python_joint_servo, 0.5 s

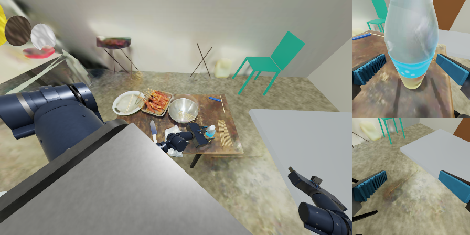R joints 112 -91 72 75 -11 -49 -158, 648 -397 138, 76 2 -65, 2 -100 -1, 92. L joints -71 -121 108 -89 2 19 37, 559 118 103, 81 -41 -42, -46 -89 0, 90. Torso joints 541. Base. Head 41 56. Camera 133 54 821, 42 37 -83, 66 -75 0
right.servo_j([1.954, -1.590, 1.264, 1.307, -0.183, -0.852, -2.760])
right.gripper.move(0.092)
left.servo_j([-1.247, -2.117, 1.880, -1.553, 0.026, 0.328, 0.643])
left.gripper.move(0.090)
torso.move(0.541)
base.move(0.000, 0.000, 0.000)
head.move(0.718, 0.970)

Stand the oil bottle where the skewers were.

left.servo_j([-1.160, -2.105, 1.930, -1.701, 0.034, 0.398, 0.643])
left.gripper.move(0.089)
base.move(0.000, 0.000, -0.001)
head.move(0.716, 0.968)
